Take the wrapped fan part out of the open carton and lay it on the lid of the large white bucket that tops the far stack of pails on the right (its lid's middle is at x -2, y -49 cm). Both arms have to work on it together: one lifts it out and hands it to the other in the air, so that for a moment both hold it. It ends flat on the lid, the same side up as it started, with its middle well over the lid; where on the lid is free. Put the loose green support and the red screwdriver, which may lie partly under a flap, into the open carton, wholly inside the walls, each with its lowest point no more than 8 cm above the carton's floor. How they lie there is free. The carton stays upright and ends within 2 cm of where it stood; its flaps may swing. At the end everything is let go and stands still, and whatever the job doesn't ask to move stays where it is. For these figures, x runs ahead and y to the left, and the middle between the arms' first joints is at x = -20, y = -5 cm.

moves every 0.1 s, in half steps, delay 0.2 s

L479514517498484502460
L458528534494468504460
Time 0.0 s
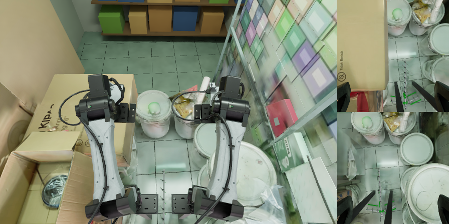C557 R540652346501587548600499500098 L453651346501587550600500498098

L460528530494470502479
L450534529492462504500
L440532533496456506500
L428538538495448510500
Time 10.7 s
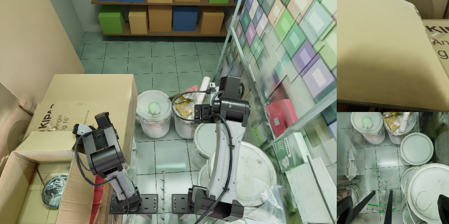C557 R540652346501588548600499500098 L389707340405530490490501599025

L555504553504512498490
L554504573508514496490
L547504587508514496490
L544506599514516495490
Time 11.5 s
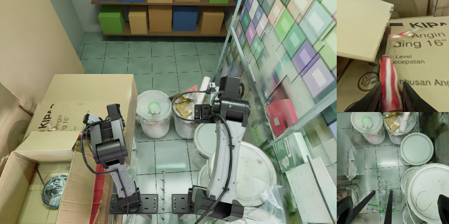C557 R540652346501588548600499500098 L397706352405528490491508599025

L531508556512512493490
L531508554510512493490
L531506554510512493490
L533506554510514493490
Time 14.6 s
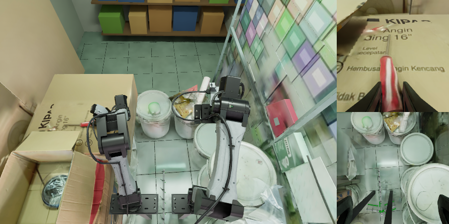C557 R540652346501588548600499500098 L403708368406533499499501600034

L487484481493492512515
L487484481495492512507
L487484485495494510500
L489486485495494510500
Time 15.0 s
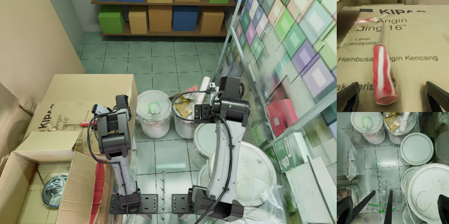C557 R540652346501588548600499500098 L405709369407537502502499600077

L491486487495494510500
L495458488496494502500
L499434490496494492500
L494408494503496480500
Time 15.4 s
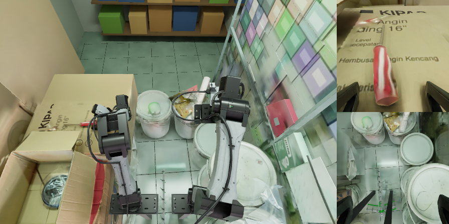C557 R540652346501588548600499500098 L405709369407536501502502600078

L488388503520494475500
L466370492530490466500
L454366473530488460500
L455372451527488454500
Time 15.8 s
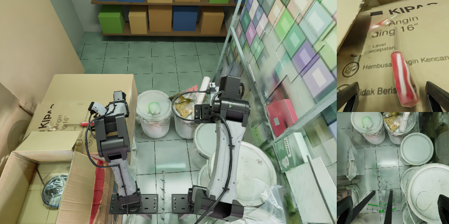C557 R540652346501588548600499500098 L404701363411546492501518598078

L467378442525492453500
L482390435527496452500
L488396429527498454500
L492412429527498457500
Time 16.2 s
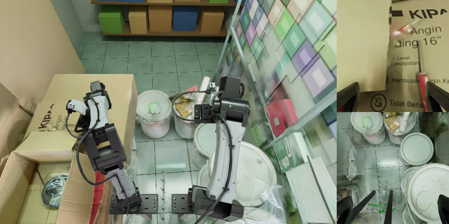C557 R540652346501588548600499500098 L397685351426566485495517598078

L496428438524498461500
L497442444522500465500
L495452444524500467500
L494456438526498469500
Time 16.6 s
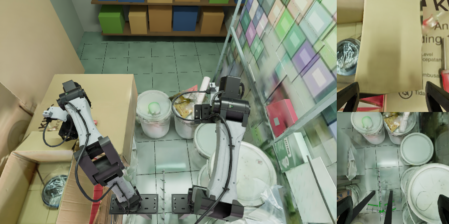C557 R540652346501588548600499500098 L394676336445582483494516599078

L496456440526498471500
L491460441528498474500
L487468443530500474500
L487472445529500478500
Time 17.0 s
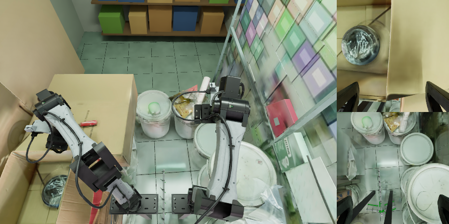C557 R540652346501588548600499500098 L392675323464592484491514599078

L485476447531500480500
L483480447535500482500
L479482447535498484500
L479486447535500486500
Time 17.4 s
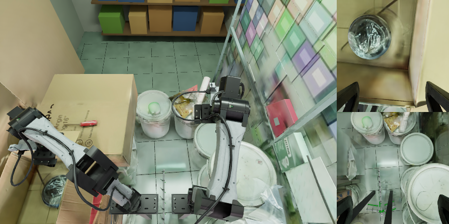C557 R540652346501588548600499500098 L389676310481598490488508599078

L477492451537500490500
L473496450537500490500
L473498448538500494500
L475498448540498496500
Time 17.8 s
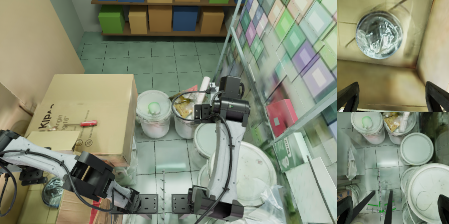C557 R540652346501588548600499500098 L386678296491600502483497598078

L477492451538498502500
L484490473532500504500
L487488481528502506500
L489486485526500508500
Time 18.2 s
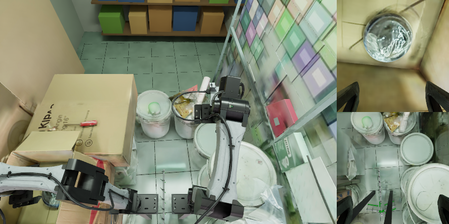C557 R540652346501588548600499500098 L382681284496599516477484596078

L489486479524498507500
L489488483522498507500
L491488489520498507500
L492488494518498507500
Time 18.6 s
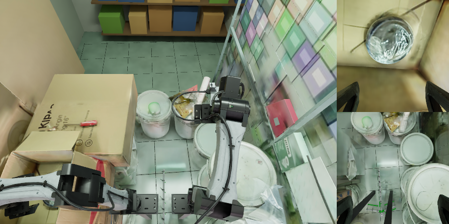C557 R540652346501588548600499500098 L381681279495597525476475594078

L492488494518498507500
L492490494516496505500
L492490494516496505500
L492490496516496505500
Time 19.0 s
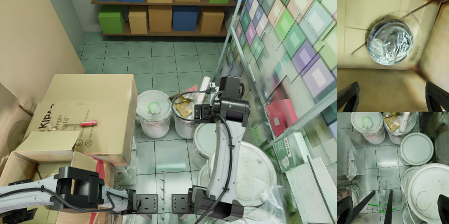C557 R540652346501588548600499500098 L381681275494595529476470592078

L494486500514498505500
L496486506512498505500
L494484508510498507500
L494484508508498506500
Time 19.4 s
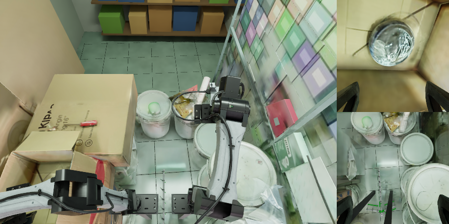C557 R540652346501588548600499500098 L380682273494594532475467591078

L496484508508496504500
L496484508508496504500
L496486506506496504500
L496486504504496504500
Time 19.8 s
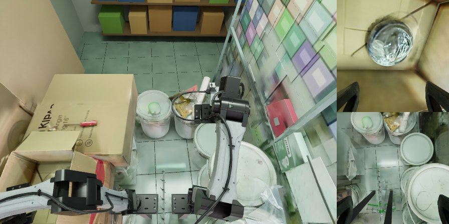C557 R540652346501588548600499500098 L380682274494594534476466591078

L496488502
L498488500
L496490498
L498490498
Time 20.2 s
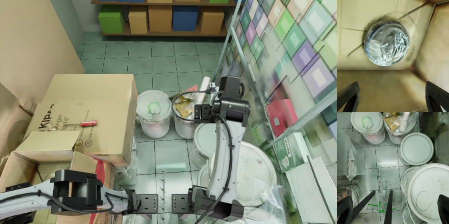C557 R540652346501588548600499500098 L380681275493593536475463590078

L498492498
L500494500
L500496500
hold
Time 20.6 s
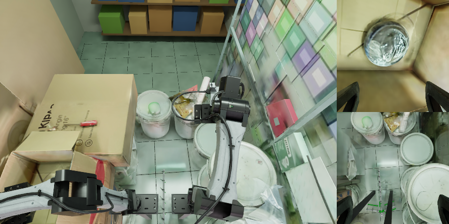C557 R540652346501588548600499500098 L380680274492593536474463589078

hold
hold
hold
hold
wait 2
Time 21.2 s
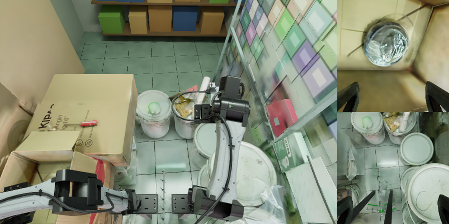C557 R540652346501588548600499500098 L380680274491593536475463589078

hold
L498530498512510503515
L498560498524518503515
L504562500524518499507
L508576508530524498500
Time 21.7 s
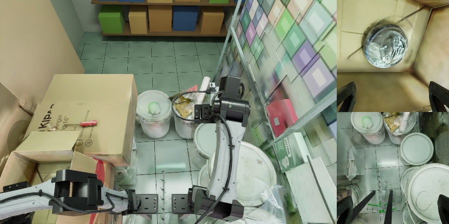C557 R540652346501588548600499500098 L379681274489592537476461589089

L501590510536528500500
L503586510530524496500
L505590510532524496500
L503586512534524500500
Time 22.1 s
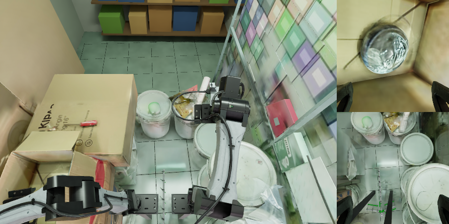C557 R540652346501588548600499500098 L379689272491587549485450585092

L505586510532522498500
L507584512528518498500
L509572515522514499500
L511564515518512497500
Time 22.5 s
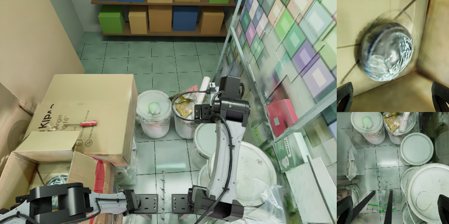C557 R540652346501588548600499500098 L378700272495580560493440580092

L513550513516508495500
L513548511514504495500
L511548511512502495500
L513548511510502493500
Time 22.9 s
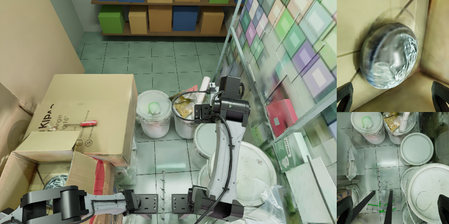C557 R540652346501588548600499500098 L378705273497577564498436577092

L515548511511502491500
L515548511511502489500
L515550513511502489500
L517548513511502491500
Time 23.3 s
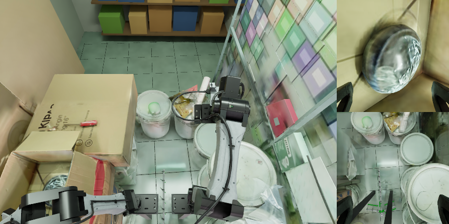C557 R540652346501588548600499500098 L377708273496576565500435576092

L517540513511502491500
L517534511511502491500
L515532511509502490500
L515532511509502490500
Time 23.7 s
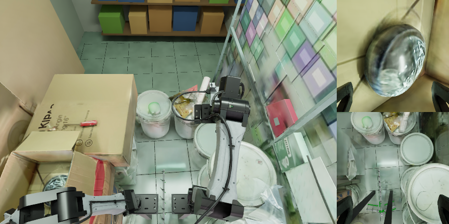C557 R540652346501588548600499500098 L377711273496576565500435576092

L515530511509502490500
L515530511509502490500
L514526509508502492500
L508514506504500496500
L502504502
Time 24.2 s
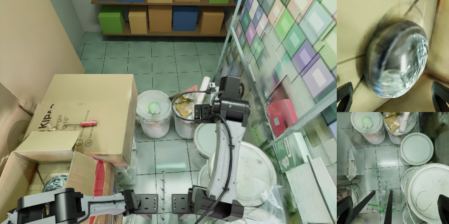C557 R540652346501588548600499500098 L379714274499574567498433574092

hold
hold
hold
L501502510510500501493
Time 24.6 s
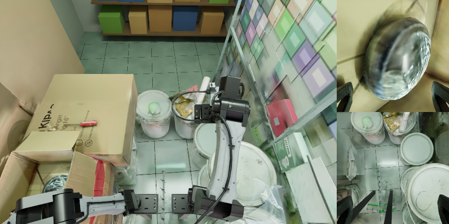C557 R540652346501588548600499500098 L379715275500573568498432573092

L501506522520500501493
L500508536524500499487
L501508548526500500490
L499502556518500501495
L498496564514502501500
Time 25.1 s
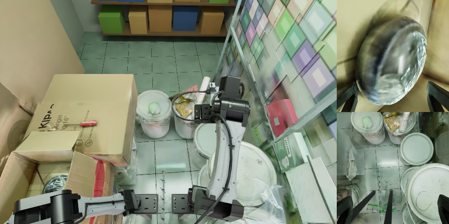C557 R540652346501588548600499500098 L380716277499567574497426567079

L500494572510502499500
L500488572506500498500
L502486568
L504484564
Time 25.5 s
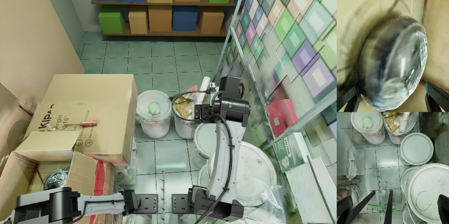C557 R540652346501588548600499500098 L379718285498562578499422562076

L505484554
L505484546
L504484540
L504484542
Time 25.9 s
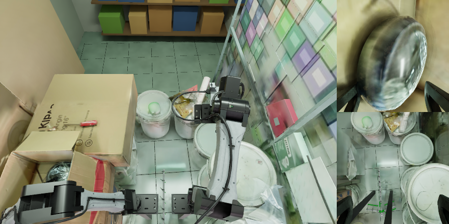C557 R540652346501588548600499500098 L379718293498562579499421562076

L506484538
L506484530
L508488508
L504490494
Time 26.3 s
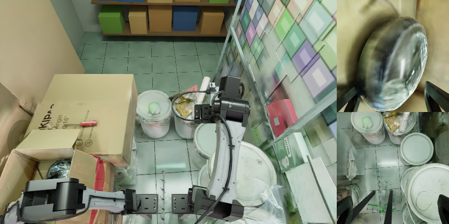C557 R540652346501588548600499500098 L378718296498562578497422562076

L503490490
L498498494
L494506496
L494506504
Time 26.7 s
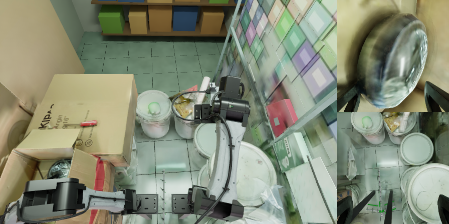C557 R540652346501588548600499500098 L380718296499562578496422562076

L497506512
L499506514
L503506516
L505506520
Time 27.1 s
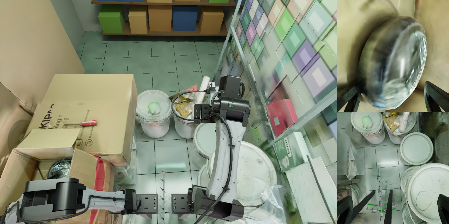C557 R540652346501588548600499500098 L379718296498561579498421561076

L505506522
L507506520
L507506520496504498500
L509506521496506500500
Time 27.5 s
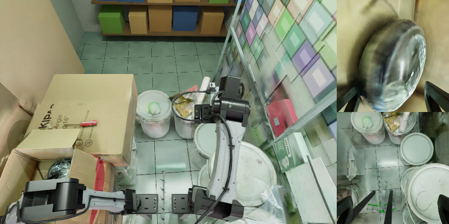C557 R540652346501588548600499500098 L378718297496561579496421561076

L509506521496506500500
L509506521496506500500
L509506521496508500500
L509506521496508498500
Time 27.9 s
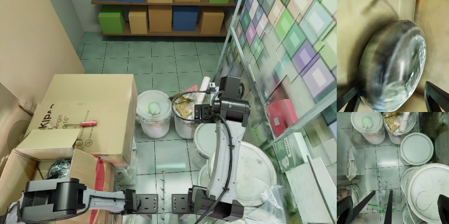C557 R540652346501588548600499500098 L378718297496561579495421561076

L509506521496508500500
L509506521496508500500
L509506521496508500500
L509506521496508500500
L509506521496508500500
L509506521496508500500
L507500516496508498500
L505494514496508500500
L503490510496508500500
L500484508496508502500
L496478506496506502500
L488472503498506506500
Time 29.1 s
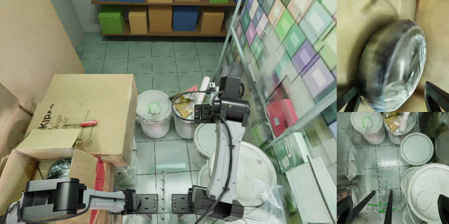C557 R540652346501588548600499500098 L379718297497561579495421561076

L484464503498506508500
L482460503497504510500
L482456505497504510500
L484452507499504510500
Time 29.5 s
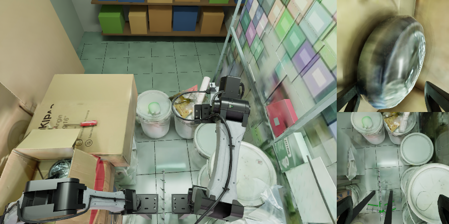C557 R540652346501588548600499500098 L380716296500562579493421561076

L481448515499502512500
L481448523499502514500
L482450533499502514500
L483452543499502512500
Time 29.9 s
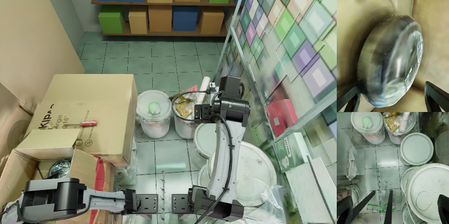C557 R540652346501588548600499500098 L380715296501562579492422562076

L485458551501502510500
L491462558506502506500
L496462560512504505500
L502462564514504505500
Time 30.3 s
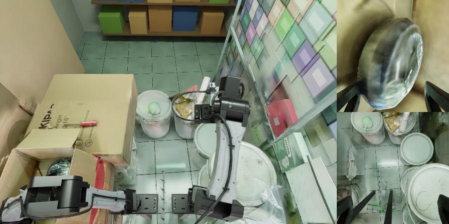C557 R540652346501588548600499500098 L379714297499566575494425566076

L504460566518504505500
L506458572520506503500
L507454577522508503500
L507454579524508503500
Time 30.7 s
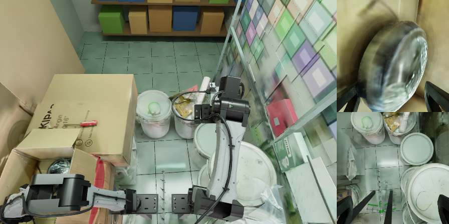C557 R540652346501588548600499500098 L377716298497570571494428570076

L509450577526508504500
L509446577528508504500
L510442575530510504492
L510440573530510504492
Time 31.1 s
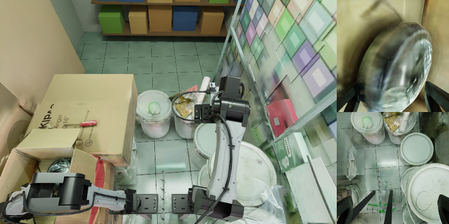C557 R540652346501588548600499500098 L377717299497572569493431572076

L510438573532510506484
L508436575534510506484
L509434579536510504484
L509432581538510504484
